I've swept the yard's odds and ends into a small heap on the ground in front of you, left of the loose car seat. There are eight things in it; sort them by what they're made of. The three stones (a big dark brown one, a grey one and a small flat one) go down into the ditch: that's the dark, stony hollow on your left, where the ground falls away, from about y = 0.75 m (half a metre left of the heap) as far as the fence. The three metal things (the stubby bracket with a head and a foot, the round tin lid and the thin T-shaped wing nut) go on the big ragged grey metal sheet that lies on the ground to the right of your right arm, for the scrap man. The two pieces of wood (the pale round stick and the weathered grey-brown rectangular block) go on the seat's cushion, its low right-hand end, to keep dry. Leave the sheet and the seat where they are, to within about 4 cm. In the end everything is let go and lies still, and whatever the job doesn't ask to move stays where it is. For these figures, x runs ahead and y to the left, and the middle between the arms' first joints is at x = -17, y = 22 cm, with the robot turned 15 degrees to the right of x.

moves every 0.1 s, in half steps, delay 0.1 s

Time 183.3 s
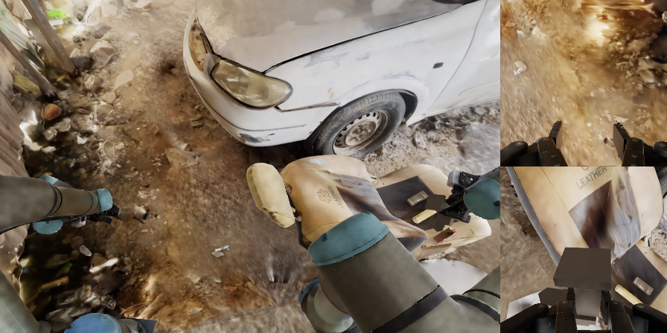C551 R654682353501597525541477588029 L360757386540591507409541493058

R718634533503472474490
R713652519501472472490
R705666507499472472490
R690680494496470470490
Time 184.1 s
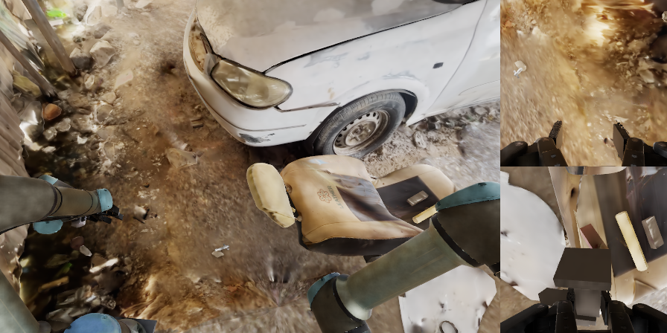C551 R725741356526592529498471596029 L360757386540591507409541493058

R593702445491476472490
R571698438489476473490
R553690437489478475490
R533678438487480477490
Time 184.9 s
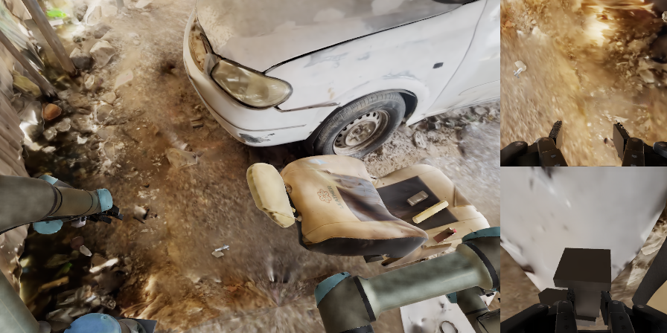C551 R744807335546585526465490593029 L360757386540591507409541493058

R484596459491488486490
R484576467491490490490
R487554475494494492490
R491534484496498496490
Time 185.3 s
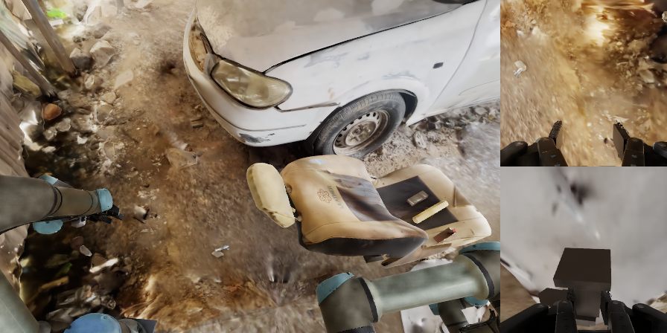C551 R741824328551582525458498591029 L360757386540591507409541493058

R496514492
R500504496
hold
hold
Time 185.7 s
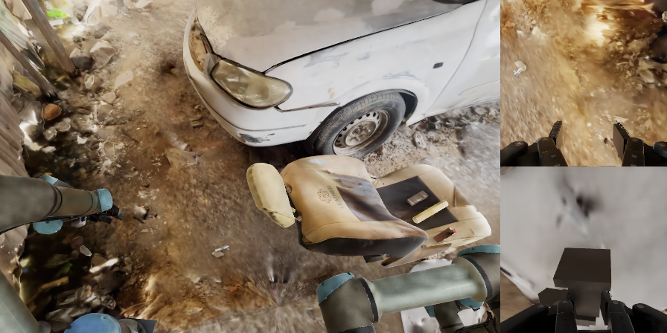C551 R740827327552582524458500591029 L360757386540591507409541493058

hold
R500502500
R500504500
R500506500
R500508500
R500506500
R500506500
R500506500
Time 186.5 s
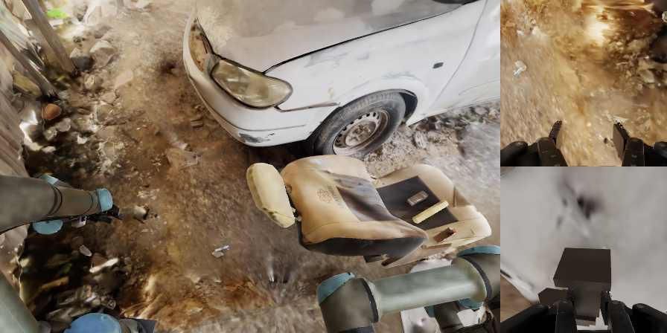C551 R740828327552582524458500591029 L360757386540591507409541493058

R500508500
R500506500
R500506500
R500506500
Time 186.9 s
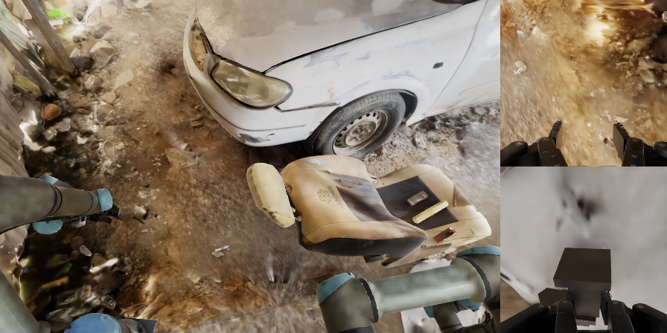C551 R741829327552582524458500591029 L360757386540591507409541493058

R498506500
R498506500
R500506500
R500508500
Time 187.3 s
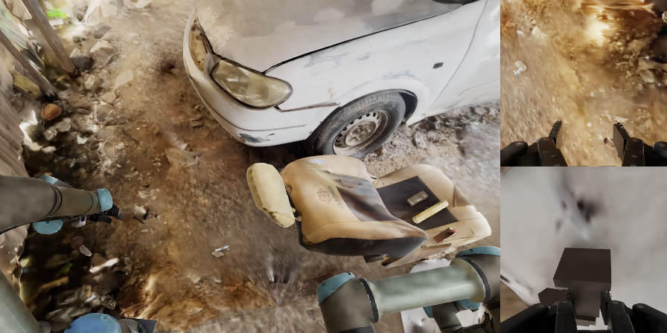C551 R740830327552582524458500591029 L360757386540591507409541493058

R500506500
R498508500
R500506500
R500506500
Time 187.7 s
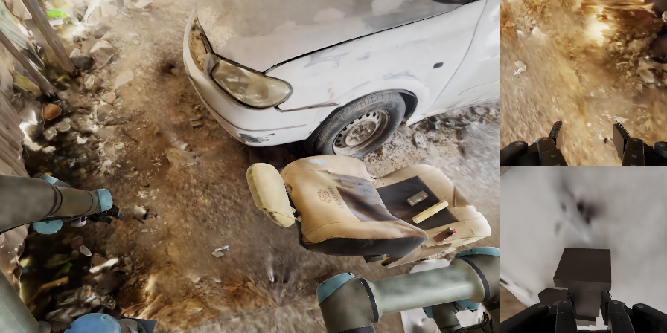C551 R741831327552582524458500591029 L360757386540591507409541493058

R498508500
R498506500
R500500500
R500500500
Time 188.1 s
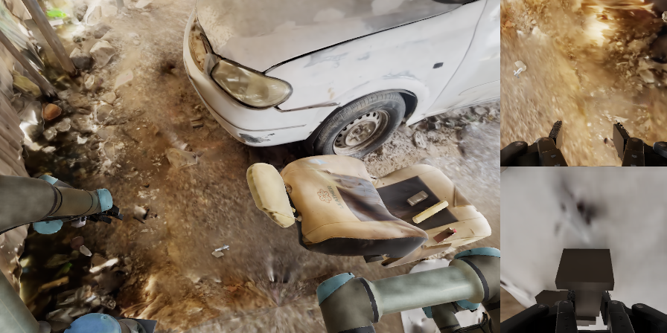C551 R741831327552582524458500591028 L360757386540591507409541493058

hold
hold
R500500500500500500516
R500500500500500500516
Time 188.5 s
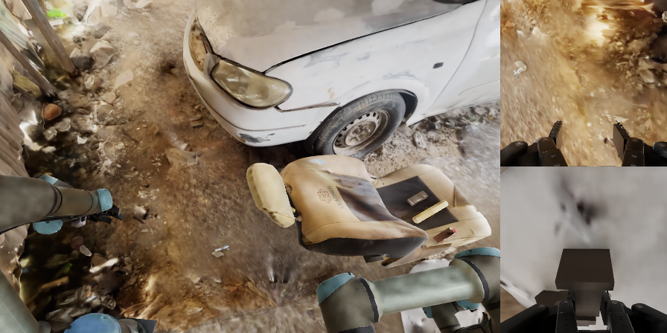C551 R741831327552582524458500591028 L360757386540591507409541493058

R500500500500500500516
R500500500500500500511
hold
hold
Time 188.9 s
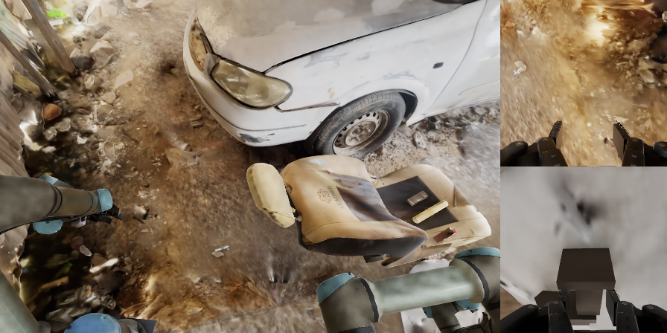C551 R741831327552582524458500591044 L360757386540591507409541493058

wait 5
R494480496
R488458495
R472426491500498500483
R462412492498498502483
R438404493496496506484
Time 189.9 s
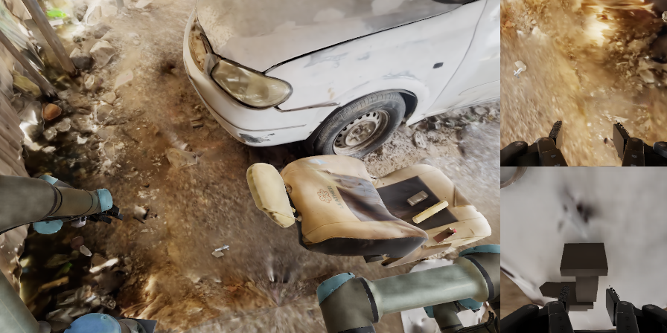C551 R737823326551582524457500591036 L360757386540591507409541493058

R424404496492494508500
R412404499493492510500
R412402499493490510500
R412402499493492510500
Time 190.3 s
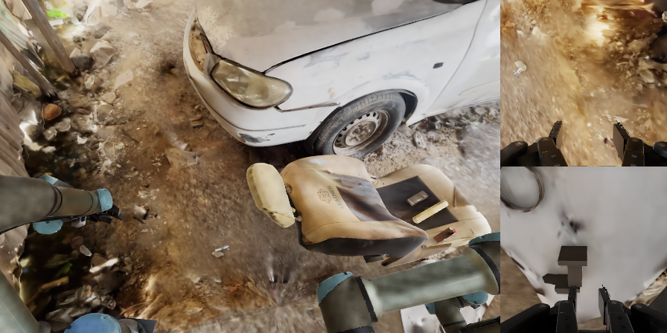C551 R723806325546586523454501589027 L360757386540591507409541493058

R412404499493490510500
R412404499491492511500
R412404499493490510500
R410404499492492508500
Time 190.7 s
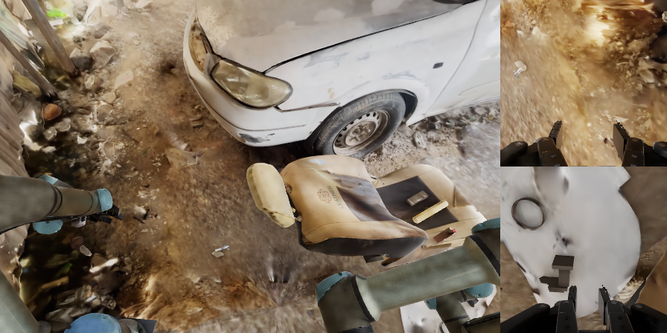C551 R707789324538590520449502586027 L360757386540591507409541493058

R412404497493492510500
R410404499491492511500
R412404499493492510500
R410406499493492510500
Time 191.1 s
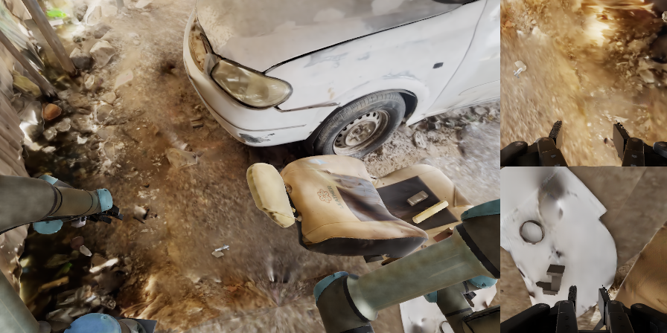C551 R690771324531593517445503583027 L360757386540591507409541493058

R412404497493492510500
R410404497493490510500
R412404497493490510500
R410406499493492510500
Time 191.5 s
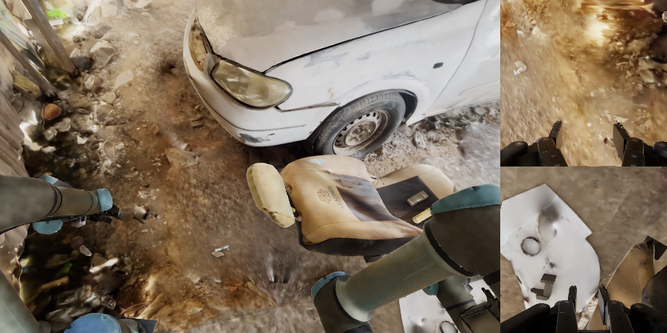C551 R674754323524596515440503580027 L360757386540591507409541493058

R410404499491492511500
R410406497493492510500
R410404497493492510500
R410404497493492510500
